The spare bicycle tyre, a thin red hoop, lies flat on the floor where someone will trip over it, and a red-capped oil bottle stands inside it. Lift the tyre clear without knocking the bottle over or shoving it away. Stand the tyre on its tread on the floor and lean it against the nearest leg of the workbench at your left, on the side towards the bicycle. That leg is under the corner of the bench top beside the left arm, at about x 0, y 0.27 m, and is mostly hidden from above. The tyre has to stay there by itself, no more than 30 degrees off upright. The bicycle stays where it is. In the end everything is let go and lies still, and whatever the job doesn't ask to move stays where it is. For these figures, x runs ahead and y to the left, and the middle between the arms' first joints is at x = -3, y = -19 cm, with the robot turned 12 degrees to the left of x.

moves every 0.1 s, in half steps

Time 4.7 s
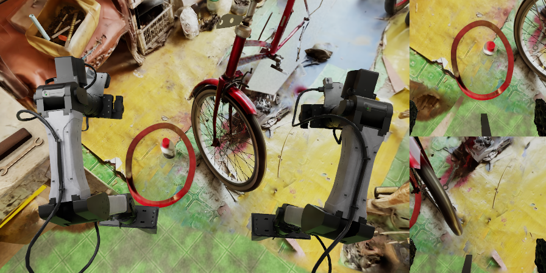C563 R586660346504587548600498495094 L425659355502588547600501495094

L505522503496502501500
L510542506492506500500
L515568509488510501500
L518576512490512503500
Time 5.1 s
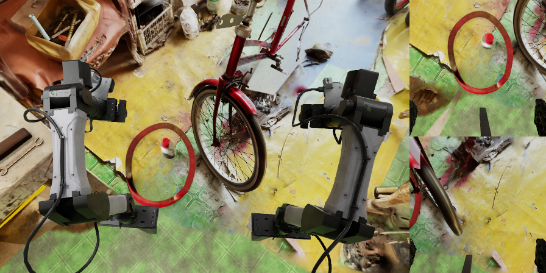C563 R586660346504587548600498495094 L426667355503591541600499493094

L518574514493514504500
L519572516495514505494
L517568516497516505494
L519574516497516505500
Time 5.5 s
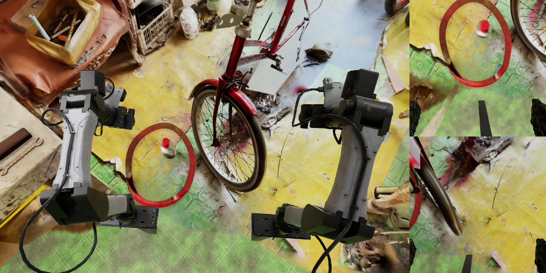C563 R586660346504587548600498495094 L429681356506594533599498487089

L512554515500514506500
L514556515500514506500
L512562515500514506500
L516582512495516505500
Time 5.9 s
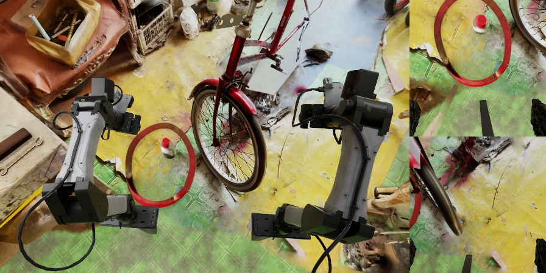C563 R586660346504587548600498495094 L432692356507595530598498482089

L511566512495514505500
L514564513497514505493
L514568513497514505493
L519584508495516505500
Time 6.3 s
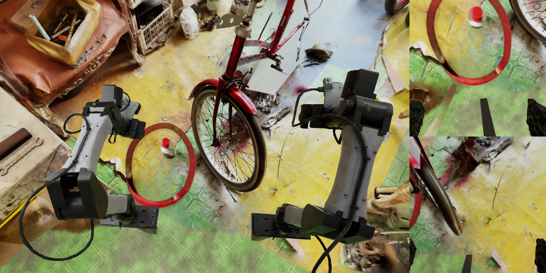C563 R586660346504587548600498495094 L434703357508596525597498477083

L514568507495514505500
L512566507498514507500
L512566507500516506500
L517584502497518505500
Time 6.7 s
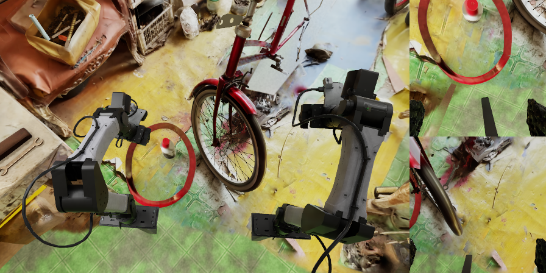C563 R586660346504587548600498495094 L437715356509597522596498472083

L513568501497514505500
L513566503499514504493
L516568504501516504493
L518586499497518505500
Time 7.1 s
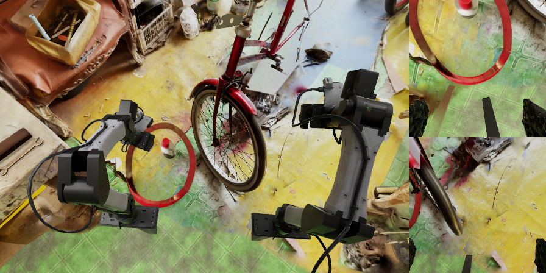C563 R586660346504587548600498495094 L439727356510598518594497466076

L514570496497514505500
L514566498499514504500
L515568500501516504500
L519584493499518504500
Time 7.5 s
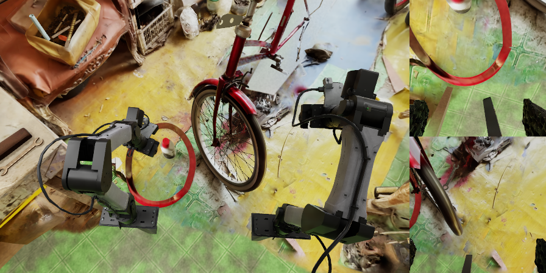C563 R586660346505587548600498495094 L442738354510598515592497461076

L514570492499516504500
L514566492501516504500
L515568496503516503500
L518584489501518504500
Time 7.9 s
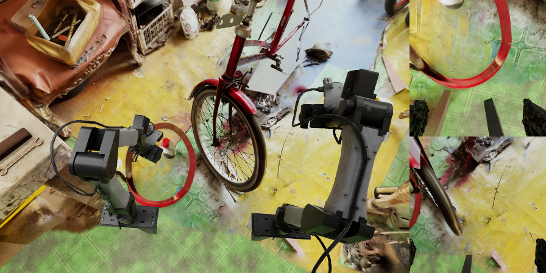C563 R586660346505587548600498495094 L444750352511599513590496456076

L513568486499516504500
L513564488503516503500
L515566494505516503500
L518582483503518503500
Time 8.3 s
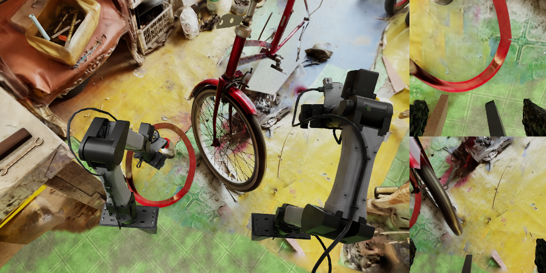C563 R586660346505587548600498495094 L447761349511599511587496450076

L514568482501516504500
L512564484505516503500
L514566490507516502500
L517580479504518501500
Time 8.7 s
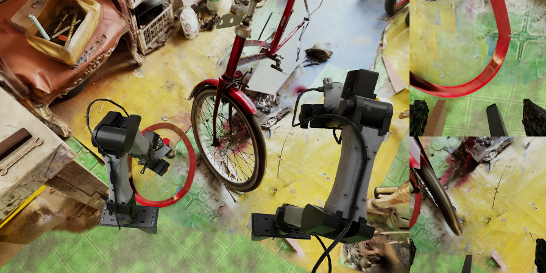C563 R586660346505587548600498495094 L449773346512599510583496445076

L513564478502516501500
L514562482504516501500
L515564486508516500500
L518580475506520500500
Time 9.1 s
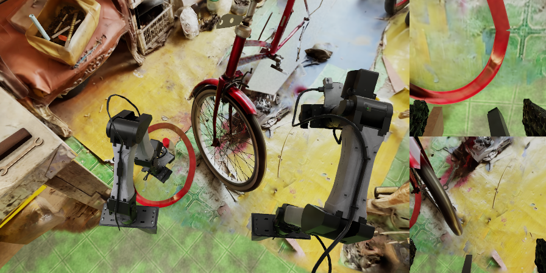C563 R586660346505587548600498495094 L451784341512599509580496440076

L513562478504516501500
L514558484508516500500
L518562491512516497500
L520578480510518497500
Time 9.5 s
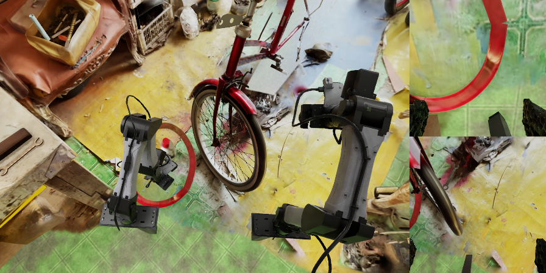C563 R586660346505587548600498495094 L453795336513599509576496435076

L517562485508516498500
L519560493512516497500
L522564498513516495500
L523580486513518495500
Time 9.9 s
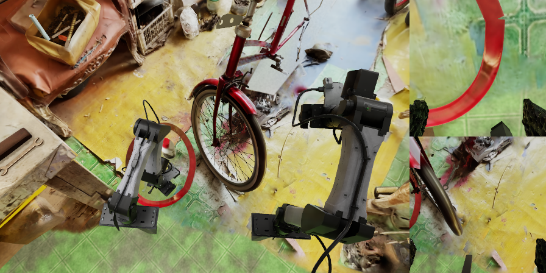C563 R586660346505587548600498495094 L455806333514598512572498431076

L516560483509514496500
L517560485509514496500
L522560496511512493500
L521566494509514494500
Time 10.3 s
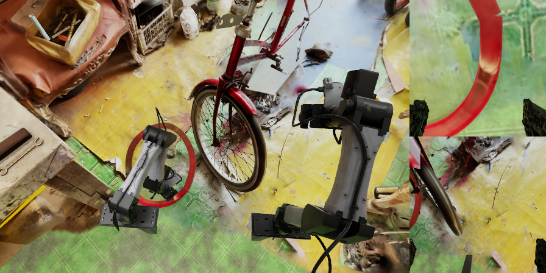C563 R586660346505587548600498495094 L457817331516597515568500427076

L517558485505512495500
L513536486503510495500
L514530492503508495500
L513528493501508496500
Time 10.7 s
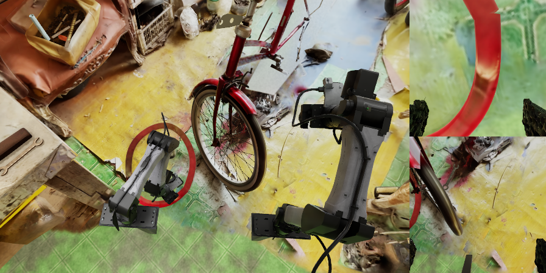C563 R586660346505587548600498495094 L458823330518597518566501425076

L513532493501508496500
L509528487499506496500
L510526483497506497500
L510524483497506497500
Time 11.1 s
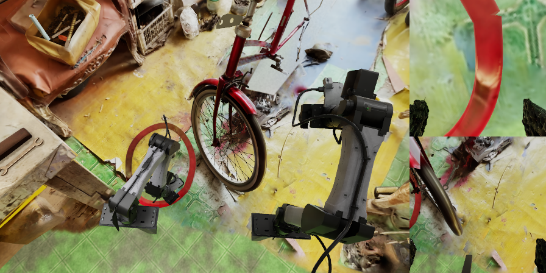C563 R586660346505587548600498495094 L459827330519596519566502424076

L511524485497506497500
L509522485497506497500
L506518484496504499500
L506512484
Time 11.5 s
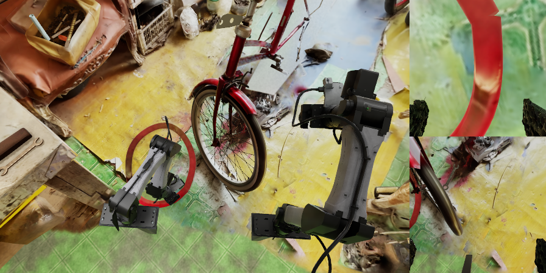C563 R586660346505587548600498495094 L459829330519596519565502424076

L504508484
L502508483
L500508485
L500508485
L500506485
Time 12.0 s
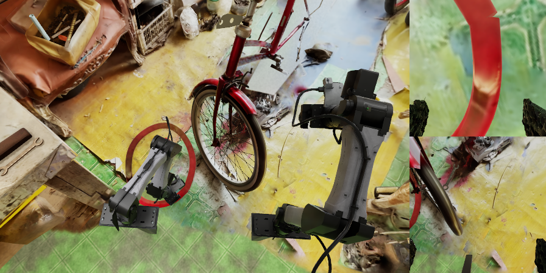C563 R586660346505587548600498495094 L460830330519596519564502423076

L500504485
L501504487
L499502490
L498502492
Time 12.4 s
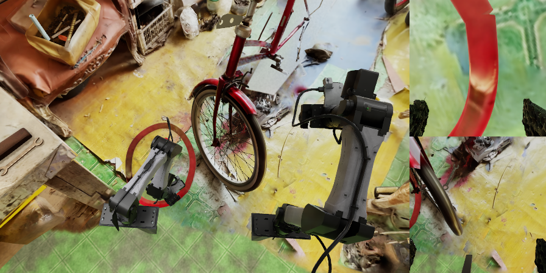C563 R586660346505587548600498495094 L460830329520596518563501423076

hold
hold
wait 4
L506524498
L512548499499500502500
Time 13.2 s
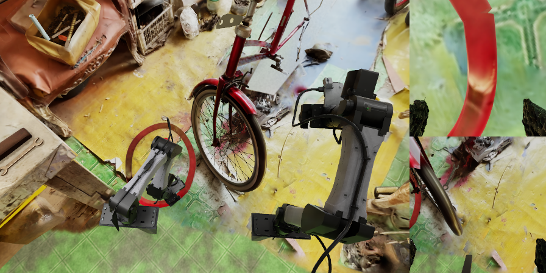C563 R586660346505587548600498495094 L461832329520596518563501423076

L516572500497502503500
L514574498495500505500
L506554498496498507500
L501546498496498507500
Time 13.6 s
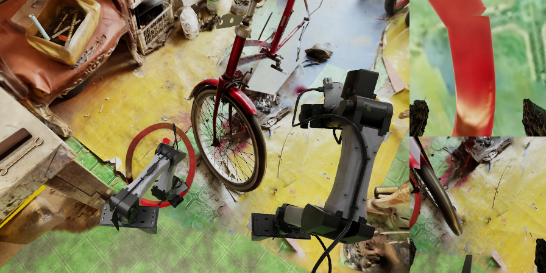C563 R586660346505587548600498495094 L464843329521596516562499422076

L500540500498498507500
L497538503500498506500
L496532501500498506500
L494528502500498506500
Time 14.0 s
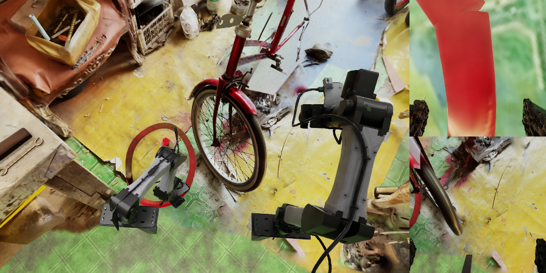C563 R586660346505587548600498495094 L465849329521597515562499422076

L497524505502498506500
L497518505502498506500
L497516505502498506500
L495516505502498506500
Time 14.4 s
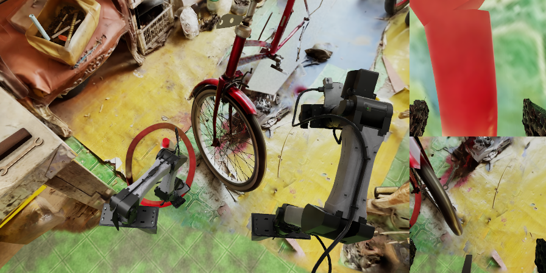C563 R586660346505587548600498495094 L466852329521597514563498422076

L496518507502498506500
L495518505502500506500
L495512503503500505500
L492506502503500505500
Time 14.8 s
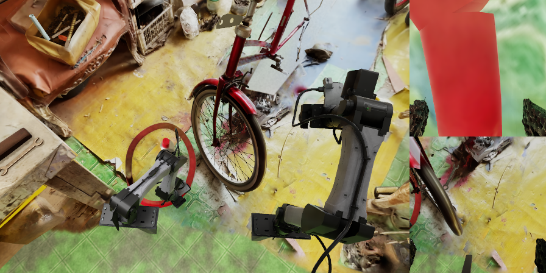C563 R586660346505587548600498495094 L466854330521597514563498422076

L492504500502500506460
L492504502502500506460
L494502500502500506460
L495502497501500504462
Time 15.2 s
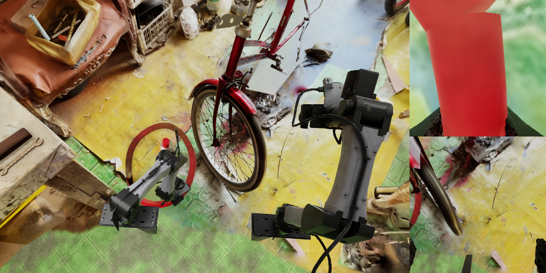C563 R586660346505587548600498495094 L466854330520597515563500422035

L495502497501500504466
L495502497501500504466
L495502497501500504466
L495502497
L495502497
L495502497
L495502497
L495502497
L495502497
L495502497
L495502497
L497486488501506502490
L496472478501510502490
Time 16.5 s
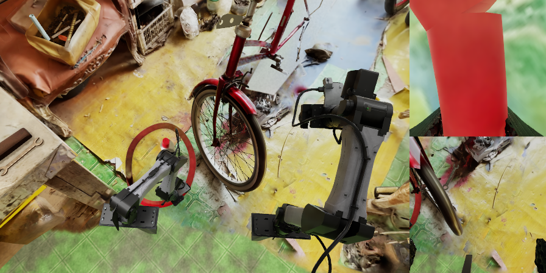C563 R586660346505587548600498495094 L465854330519597515563500422035

L496442485501506502490
L499416502501502502490
L508392554506488500490
L516382599515476500490
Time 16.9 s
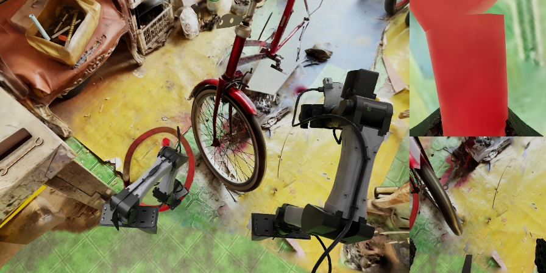C563 R586660346505587548600498495094 L463844322517598506562494422035

L520374631523466500490
L515406628527470501490
L512404640532468504490
L515394635534468504463
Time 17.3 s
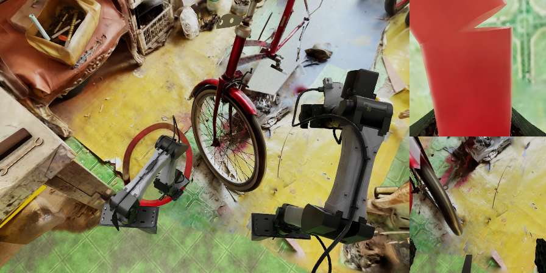C563 R586660346505587548600498495094 L465831332515598511571497430040

L520372631531466500461
L517398613529470499461
L517398605528468497461
L513394579522466496463
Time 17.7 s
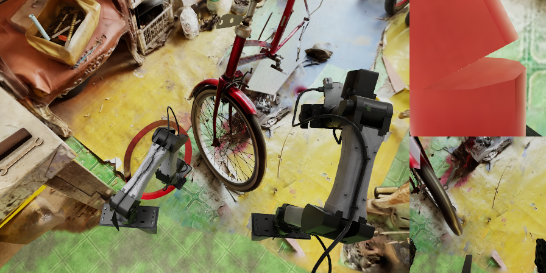C563 R586660346505587548600498495094 L470817344516596521578500438033

L512370584524466496468
L514390592528470497468
L518380615538472496468
L518370625544472495490
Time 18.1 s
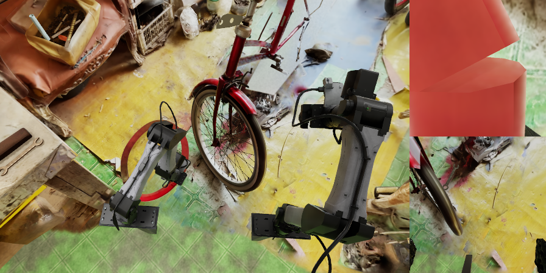C563 R586660346505587548600498495094 L471805347517596521586495449033

L514384616543478497490
L511370621545474497490
L506368618543474499490
L498386604540478504490
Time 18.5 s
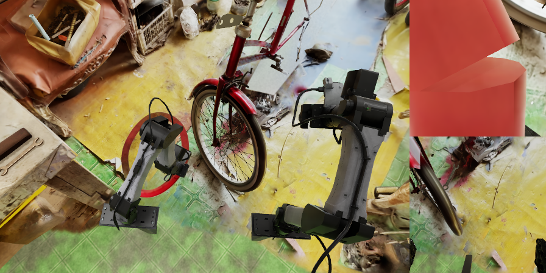C563 R586660346505587548600498495094 L475792354521594527590492457033

L497376608542476503490
L492382605541478506490
L489374602541478506490
L486396595539482508490
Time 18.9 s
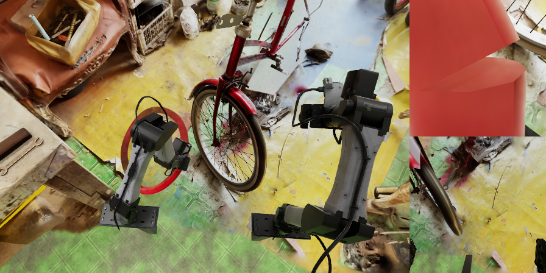C563 R586660346505587548600498495094 L477781358522592532593490463033

L483420585538486511490
L480440573535490514490
L478448568533490514490
L479446572534490512490
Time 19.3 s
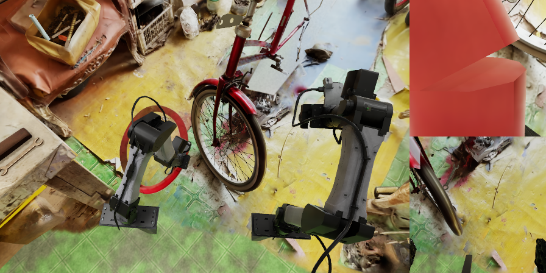C563 R586660346505587548600498495094 L477780359521592532593491465033

L483442577538490511490
L485442576538492511490
L486450572534492510490
L487464559529494509490
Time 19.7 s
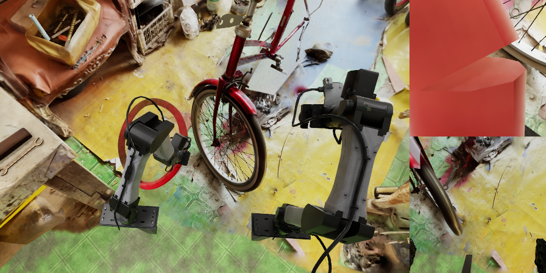C563 R586660346505587548600498495094 L477774364520589540594495466033

L486480541521496509490
L487492522513498509490
L492498510506498507490
L495500505
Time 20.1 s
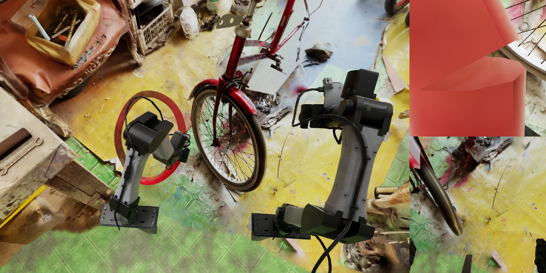C563 R586660346505587548600498495094 L475773368516587547595501467033

hold
hold
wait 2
L496496507495500497490
L489490513491500496490
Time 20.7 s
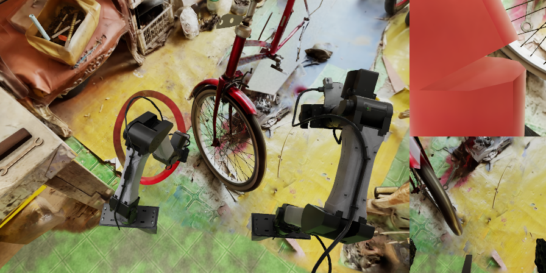C563 R586660346505587548600498495094 L474772369514587547595501468033

L479480524481500492490
L477470529474500488490
L473460532467502486490
L470456527461506483490
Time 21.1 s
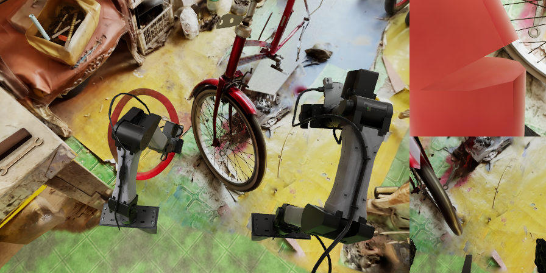C563 R586660346505587548600498495094 L467768377514590542596497473033

L467456515454508483490
L464458503451510480490
L464458491447510481490
L464456482447510481490
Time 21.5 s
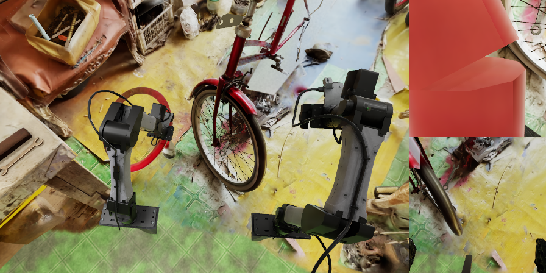C563 R586660346505587548600498495094 L457761386518594528596489475033

L467452478445510481490
L467452476446510483490
L464458466445510486490
L461470454439510489490
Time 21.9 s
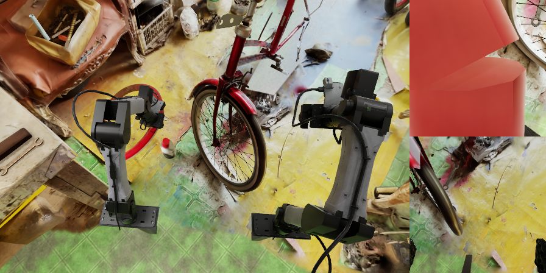C563 R586660346505587548600498495094 L447750393519597516595485473033

L458486434432510493490
L455494417425506497490
L457498398422506504490
L457498389421504513490
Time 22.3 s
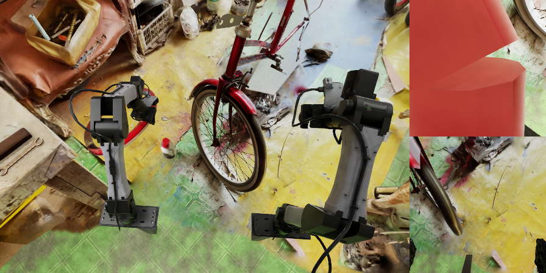C563 R586660346505587548600498495094 L437747393516599497594484470033

L460504386425504520490
L464506385426502526490
L467512382430502531490
L471516380431500535490
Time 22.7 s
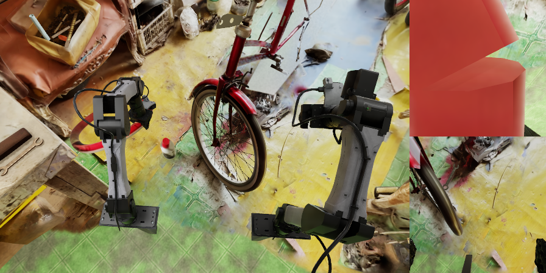C563 R586660346505587548600498495094 L430748386501598478594491466033

L474520379432500539490
L481520379434500542490
L488522381437500545490
L489520381438498549490
